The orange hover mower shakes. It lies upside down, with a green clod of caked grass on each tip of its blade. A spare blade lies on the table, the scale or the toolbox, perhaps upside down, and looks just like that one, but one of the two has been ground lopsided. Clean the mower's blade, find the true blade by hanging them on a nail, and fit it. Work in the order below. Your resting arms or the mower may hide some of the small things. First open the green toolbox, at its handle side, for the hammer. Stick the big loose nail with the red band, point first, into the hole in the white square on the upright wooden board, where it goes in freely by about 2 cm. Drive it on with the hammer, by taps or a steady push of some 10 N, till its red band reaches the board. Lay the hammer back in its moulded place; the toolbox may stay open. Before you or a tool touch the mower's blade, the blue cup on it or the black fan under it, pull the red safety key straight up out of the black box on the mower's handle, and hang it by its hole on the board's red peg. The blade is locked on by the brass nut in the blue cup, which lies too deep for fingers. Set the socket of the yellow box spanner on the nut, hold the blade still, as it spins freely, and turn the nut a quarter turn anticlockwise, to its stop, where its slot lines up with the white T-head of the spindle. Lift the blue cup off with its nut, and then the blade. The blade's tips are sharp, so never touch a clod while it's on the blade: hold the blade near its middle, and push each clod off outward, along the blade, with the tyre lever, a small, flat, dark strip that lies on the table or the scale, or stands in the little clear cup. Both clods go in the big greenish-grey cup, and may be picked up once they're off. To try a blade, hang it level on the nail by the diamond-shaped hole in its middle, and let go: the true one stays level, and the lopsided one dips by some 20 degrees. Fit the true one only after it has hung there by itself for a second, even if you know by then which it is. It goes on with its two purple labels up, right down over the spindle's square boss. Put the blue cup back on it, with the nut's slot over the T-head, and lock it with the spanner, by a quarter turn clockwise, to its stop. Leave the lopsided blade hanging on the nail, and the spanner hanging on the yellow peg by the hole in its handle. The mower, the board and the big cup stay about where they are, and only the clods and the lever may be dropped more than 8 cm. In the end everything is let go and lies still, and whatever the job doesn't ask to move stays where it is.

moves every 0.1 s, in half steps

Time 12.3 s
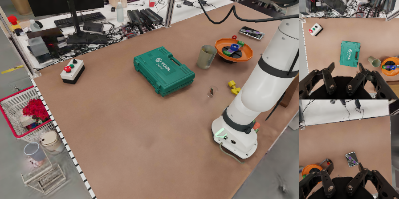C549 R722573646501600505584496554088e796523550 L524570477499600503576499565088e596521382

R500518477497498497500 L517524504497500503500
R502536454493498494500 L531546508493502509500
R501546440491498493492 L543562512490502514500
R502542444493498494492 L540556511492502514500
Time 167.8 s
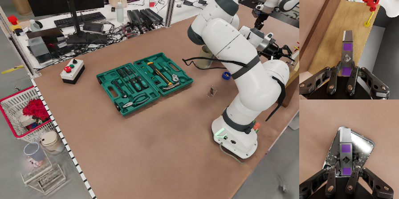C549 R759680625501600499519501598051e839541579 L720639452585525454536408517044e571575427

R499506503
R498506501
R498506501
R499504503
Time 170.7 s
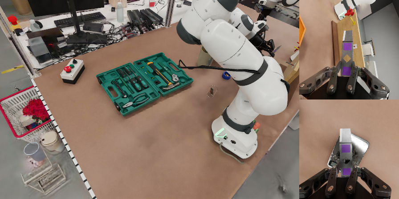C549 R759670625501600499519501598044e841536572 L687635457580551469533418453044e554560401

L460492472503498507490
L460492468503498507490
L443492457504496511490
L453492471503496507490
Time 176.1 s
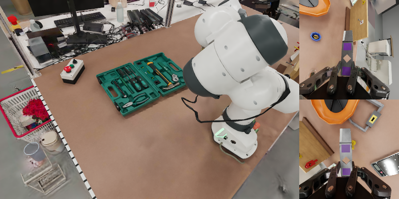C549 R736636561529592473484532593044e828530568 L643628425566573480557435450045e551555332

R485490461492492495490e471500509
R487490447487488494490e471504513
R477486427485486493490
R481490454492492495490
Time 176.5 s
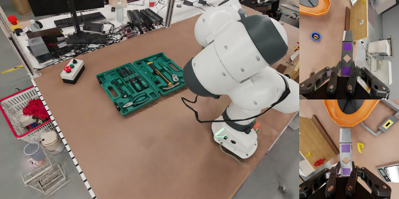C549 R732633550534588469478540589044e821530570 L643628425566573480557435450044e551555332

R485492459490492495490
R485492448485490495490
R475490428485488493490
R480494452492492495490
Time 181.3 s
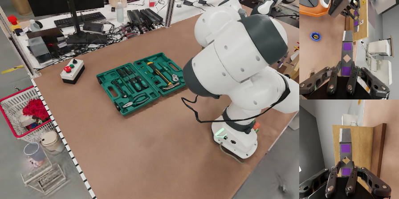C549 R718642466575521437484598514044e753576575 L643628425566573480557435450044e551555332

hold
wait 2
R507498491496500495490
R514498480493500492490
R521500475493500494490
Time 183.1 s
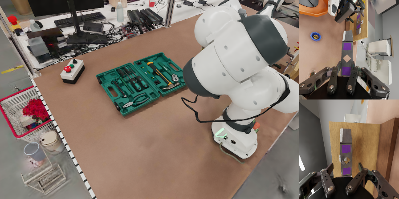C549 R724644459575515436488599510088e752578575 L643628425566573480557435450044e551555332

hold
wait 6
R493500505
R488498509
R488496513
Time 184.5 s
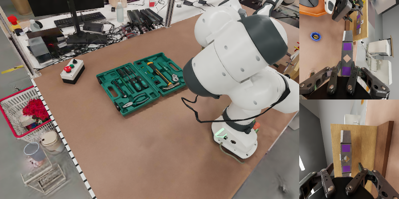C549 R721643462575516436488599510088e752579575 L643628425566573480557435450044e551555332

R490498508
R497498503
hold
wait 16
R506502498500508500500
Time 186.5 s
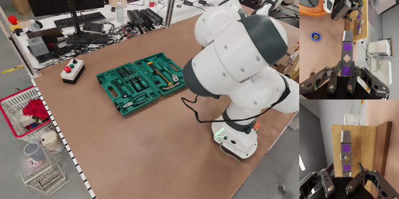C549 R720643463575516435488599510088e753578576 L643628425566573480557435450044e551555332

R511502496499516503500
R519500495497526503500
R524500495494532502500
R522502492496530501500
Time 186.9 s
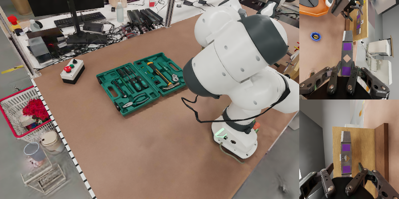C549 R723644462561515422489599510088e761575583 L643628425566573480557435450044e551555332

R522502492496526501500
R514500486499516503500
R511502483499508503500
R505502485
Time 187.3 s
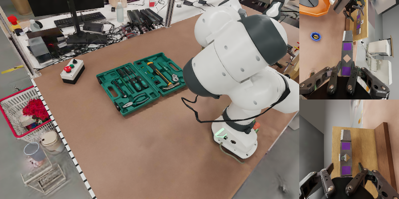C549 R727644460553515417488599511088e767573588 L643628425566573480557435450044e551555332

R499500492500500500460
R497500499500500500460
R498500501500502500460
R500500500497500499460
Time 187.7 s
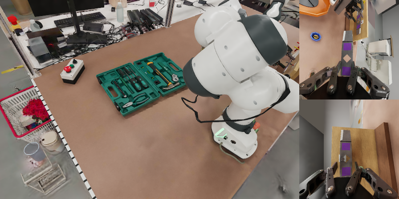C549 R727644459553515417488599511059e766573587 L643628425566573480557435450044e551555332

R500500500497500499460
R497500499498500501460
R496500500500500500460
R497500499500500500460
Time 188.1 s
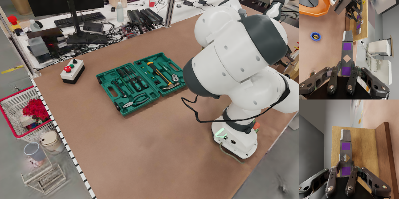C549 R727644459553515416489599510044e767573588 L643628425566573480557435450044e551555332

R497500499500500500460
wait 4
R497488499
R497476499
R500478500
R503488501
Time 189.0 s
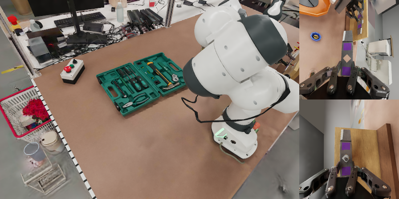C549 R726642459553516417488599511044e767572587 L643628425566573480557435450044e551555332

R503498501
hold
R502496499
R502496499
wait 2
R492496512
R481494522
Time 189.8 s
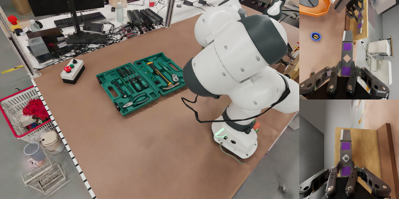C549 R725641460553515416489599510044e767572588 L643628425566573480557435450044e551555332

R468496533
R465500537
R466496534509500507490
R467488532517498517490
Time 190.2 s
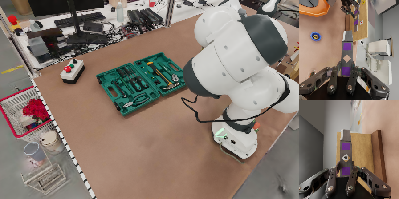C549 R718640468552519417485598513044e768570587 L643628425566573480557435450044e551555332

R473478529526498524490
R473474529528498528490
R471478530528500528490
R471478532527500526490
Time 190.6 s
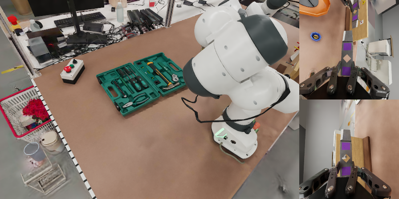C549 R711635474546545424465588531044e774555582 L643628425566573480557435450044e551555332

R470484535532504518490
R469488537535508513490
R470496535535514502490
R471502532534518494490
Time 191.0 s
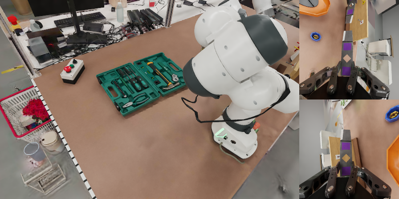C549 R705633481538565434464576555044e780543574 L643628425566573480557435450044e551555332

R473506531531520493490
R471506532531520493490
R472504534531522493490
R472506534531522493490
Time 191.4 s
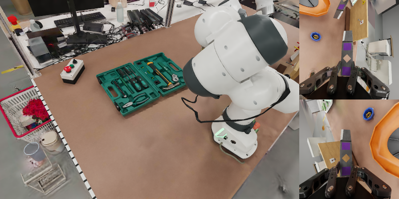C549 R700634488532577445479563575044e781535565 L643628425566573480557435450044e551555332

R471504532532522494490
R470504533531524497490
R470504533531524497490
R472508534529526498490
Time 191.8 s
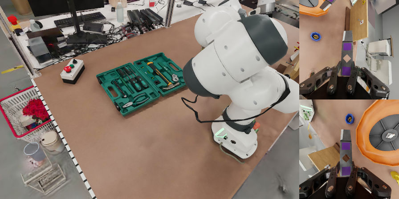C549 R694635495526587458496545589044e783529555 L643628425566573480557435450044e551555332

R471512532529526498490
R471512530530526500490
R473516529529526502490
R472518528527528505490
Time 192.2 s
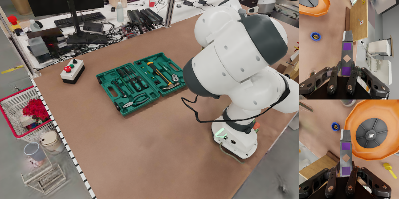C549 R689638501519594472515526595044e782527548 L643628425566573480557435450044e551555332

R475524531527528505490
R476526528527528505490
R474524527526530505490
R474524529526530507490
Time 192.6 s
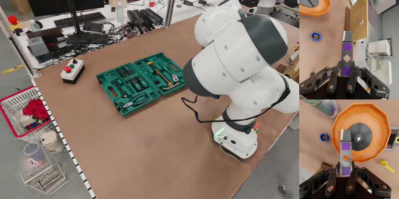C549 R684643507512598486536509593044e781526543 L643628425566573480557435450044e551555332

R475524531527528509490
R474524529527528509490
R474524529523530511490
R473524529524530512490
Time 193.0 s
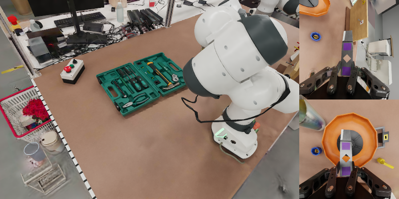C549 R680649512505600502556496583044e779527540 L643628425566573480557435450044e551555332

R473524529523528515490
R475522524522526513490
R482512515514516508490
R484510514511514507490
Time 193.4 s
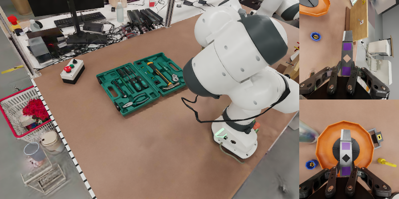C549 R676653517499599514569490572044e776528538 L643628425566573480557435450044e551555332

R482506515510514509490
R484508514512512508490
R486508509509512507490
R488504509508508505490
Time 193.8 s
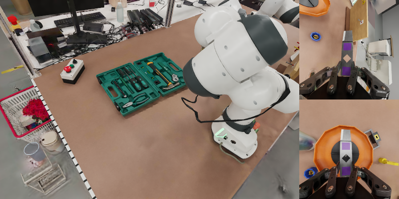C549 R674655519496598520576489565044e774529538 L643628425566573480557435450044e551555332

R488502509508506504490
R489504511508510505490
R485506512508510505490
R490504508506506504490
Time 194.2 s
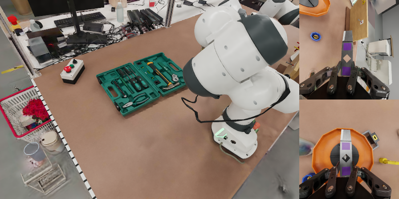C549 R673657521495597525580488559044e773530538 L643628425566573480557435450044e551555332

R493498503
R494494502
R496494501
R497494503
R497494503
R497494503
R497496503
R496496501
R498496501
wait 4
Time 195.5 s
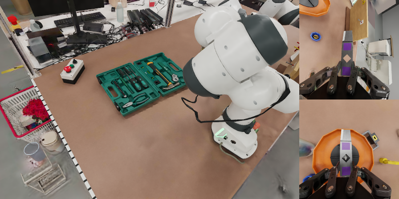C549 R672656521495597526580489559044e772530537 L643628425566573480557435450044e551555332

hold
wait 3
R498514501
R500526500
R499528498
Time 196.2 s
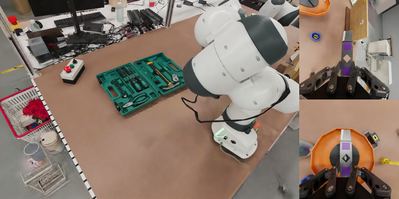C549 R673659521495596526580488559044e771531538 L643628425566573480557435450044e551555332

R497522499
R497514499
R499516496
R497512499
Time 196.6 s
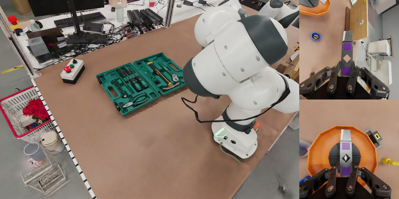C549 R673662521495596526580488559044e769532539 L643628425566573480557435450044e551555332

R496510501
R497512499
R499518496
R497514499
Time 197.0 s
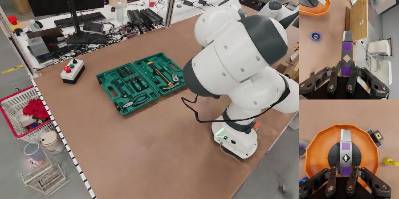C549 R673665521495596526580488559044e768533539 L643628425566573480557435450044e551555332

R498504501
hold
hold
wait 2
R499502496498504501490
